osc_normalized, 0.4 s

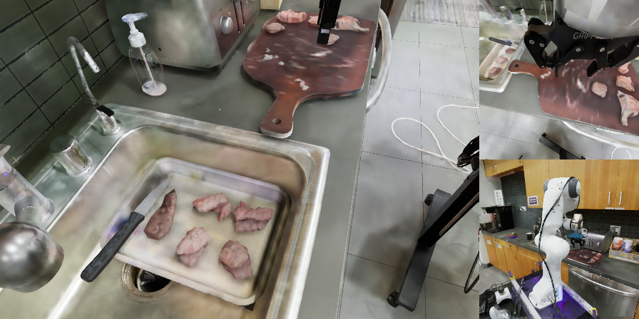R 458 221 96, 4 3 -100, 40 -92 -1, 72. Camera 252 797 422, 39 -49 -78, -83 -56 -7

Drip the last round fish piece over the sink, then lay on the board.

[-0.038, 0.283, -0.016, 0.000, 0.000, 0.000, -0.63]
